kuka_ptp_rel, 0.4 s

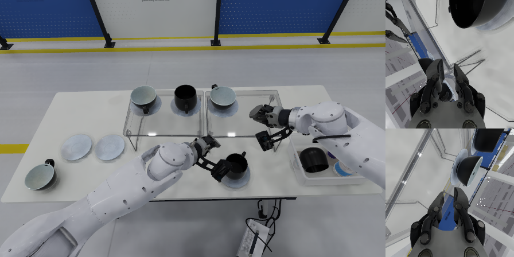R joints -21 -43 18 -71 -128 -20 -27, 617 -191 198, 56 60 -57, 30 50 81, 22. L joints 39 -65 -26 -88 135 -35 -4, 526 -36 152, 56 -60 -57, -30 49 -82, 22. Camera 157 31 780, 57 1 -82, -1 -100 -2

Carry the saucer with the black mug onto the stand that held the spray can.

R: PTP_REL {A1 -4.63, A2 8.40, A3 0.73, A4 -12.53, A5 2.17, A6 0.17, A7 5.01}
R: GRIP(22.0)
L: PTP_REL {A1 5.03, A2 1.96, A3 1.90, A4 -2.66, A5 1.88, A6 3.58, A7 -2.68}
L: GRIP(22.5)
